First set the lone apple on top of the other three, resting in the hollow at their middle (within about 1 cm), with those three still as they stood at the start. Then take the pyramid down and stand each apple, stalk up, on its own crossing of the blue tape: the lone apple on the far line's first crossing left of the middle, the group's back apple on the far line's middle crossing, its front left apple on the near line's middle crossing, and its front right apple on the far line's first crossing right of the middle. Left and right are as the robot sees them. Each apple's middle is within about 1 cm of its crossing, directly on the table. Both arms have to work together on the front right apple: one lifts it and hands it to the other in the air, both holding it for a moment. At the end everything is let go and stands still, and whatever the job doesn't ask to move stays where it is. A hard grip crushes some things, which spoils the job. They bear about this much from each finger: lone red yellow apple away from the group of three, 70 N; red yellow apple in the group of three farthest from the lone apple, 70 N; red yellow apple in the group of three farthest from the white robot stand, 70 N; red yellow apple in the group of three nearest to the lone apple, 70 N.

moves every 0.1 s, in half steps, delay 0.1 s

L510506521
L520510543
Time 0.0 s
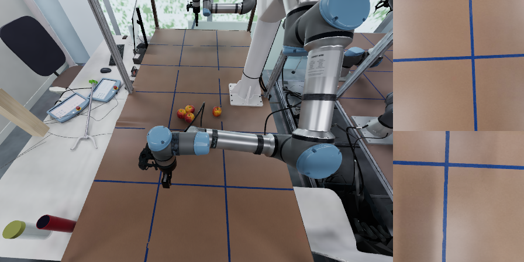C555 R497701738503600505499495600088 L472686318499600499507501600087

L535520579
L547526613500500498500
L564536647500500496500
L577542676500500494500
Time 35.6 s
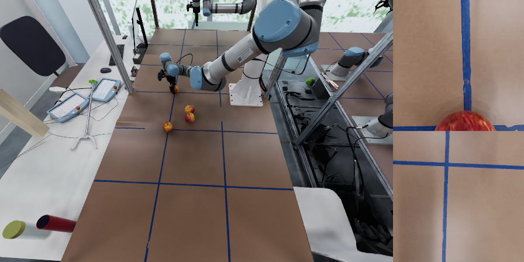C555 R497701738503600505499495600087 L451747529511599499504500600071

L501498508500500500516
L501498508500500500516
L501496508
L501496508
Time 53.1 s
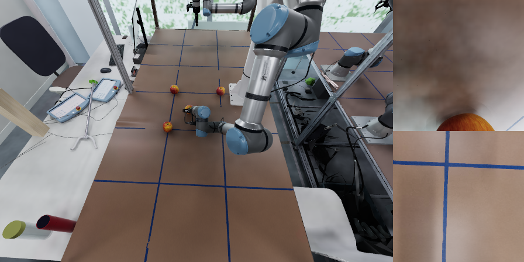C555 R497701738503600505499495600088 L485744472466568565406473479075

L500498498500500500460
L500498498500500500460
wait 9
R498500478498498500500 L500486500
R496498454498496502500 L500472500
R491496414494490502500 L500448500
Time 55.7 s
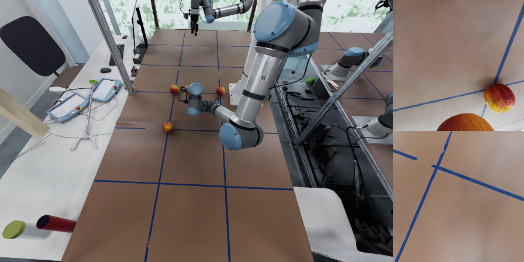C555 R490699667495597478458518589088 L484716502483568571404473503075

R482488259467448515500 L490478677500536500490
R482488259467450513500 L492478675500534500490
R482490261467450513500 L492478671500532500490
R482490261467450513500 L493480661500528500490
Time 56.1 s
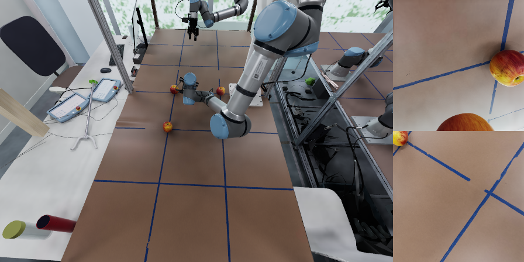C555 R487697638495593464439526575088 L482714523494568573405473517075

R482490261469452513500 L492480649500524500490
R484488260469454513500 L494484629500518500490
R484488260471456512500 L497486613500514500490
R485488262473458512500 L499490588500512500490
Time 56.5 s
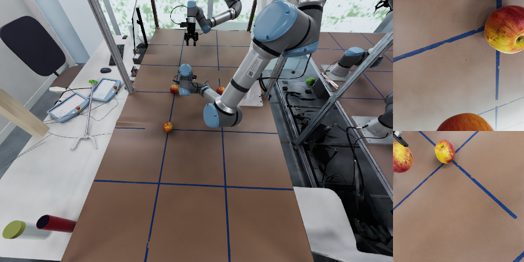C555 R485696609499587451424531558088 L481711540500568573407473526075

R483490265475462510500 L502494572500508500490
R484490281479466510500 L502496552500506500490
R485492297481472508500 L503498540
R488492332485478507500 L504498528
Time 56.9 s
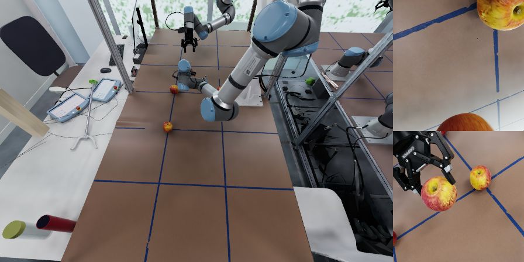C555 R482695582503582443415533542088 L481711547502568573408473528075

R491494360488484505500 L503500518
R494496396492488503500 L505500512
R496498424494492502500 L505500508
R496498452498494500500 L504500506
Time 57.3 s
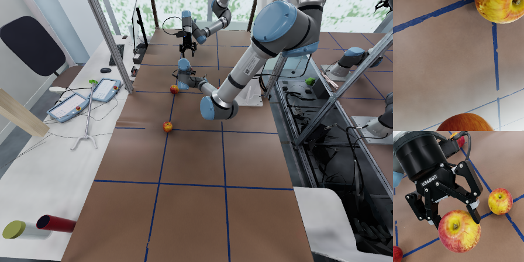C555 R481694566506579439412533535088 L480710549502568573408473529075

R498500470 L504502504
R499500484 L504502504
R501500492 L504502502
R502500496
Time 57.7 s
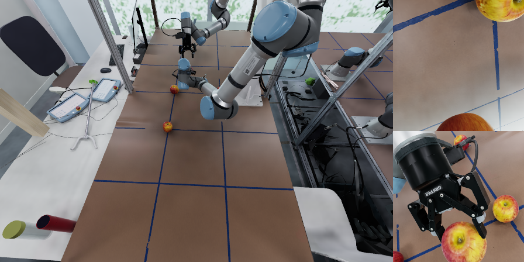C555 R481694562506579439412533533088 L481710550503568573408473529075

hold
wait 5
R501520486
R504538474
R506568451
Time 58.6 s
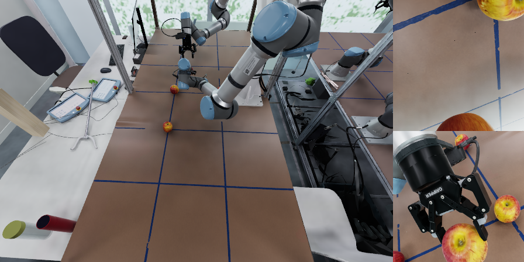C555 R481695561507579439411533533088 L481710550503568573408473529075

R509590433
R510594431
R509588433
R508570447
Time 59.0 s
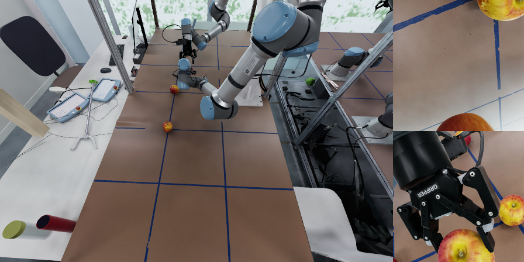C555 R482705554507579439411533533088 L481711550503568573408473529075

R505554459
R502534474
R501520486
R499510492
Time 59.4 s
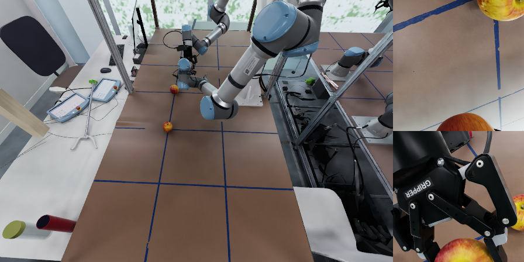C555 R483711549507579439411533533088 L481711550503568573408473529075

R500506496
R500504498498502500460
R500502500498502500460
R500500500500502500460
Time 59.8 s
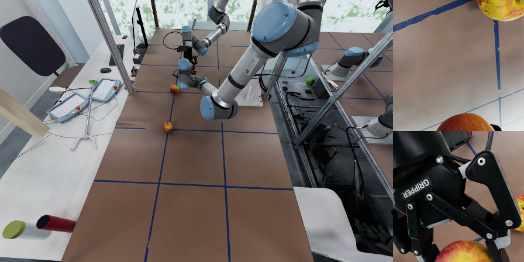C555 R483711549507579439412533533088 L481711550503568573408473529075

hold
R500502502500500500460
R500502502500500500460
R500502502500500500460
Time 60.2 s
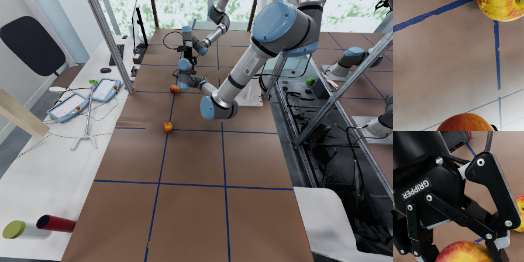C555 R483711548506579439412533533077 L481711550503568573408473529075

hold
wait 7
L498500502500500500514
L498500502500500500513
L500500502500500500513
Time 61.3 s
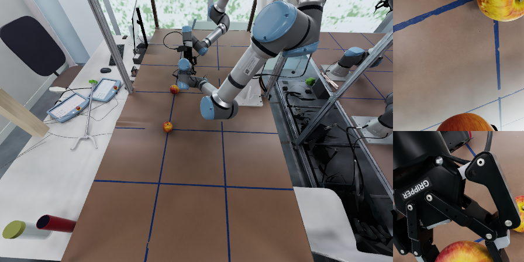C555 R483711549506579439412533533077 L481711550503568573408473529075

L500498500500500500513
L500498500500500500513
hold
hold
